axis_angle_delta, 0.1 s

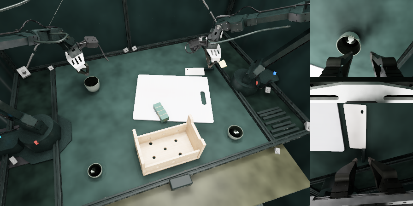R 150 -337 51, 0 1 -100, 96 -29 0, 31. L 234 250 96, 6 -23 -97, 97 23 1, 40. Camera -461 150 705, 56 -19 -81, -31 -95 1

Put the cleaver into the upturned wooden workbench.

right position: 0.4 -0.5 -3.0; rotation: -0.30 -0.43 -0.85 0.6; gripper: 3.2
left position: 0.0 0.0 0.0; gripper: 3.9
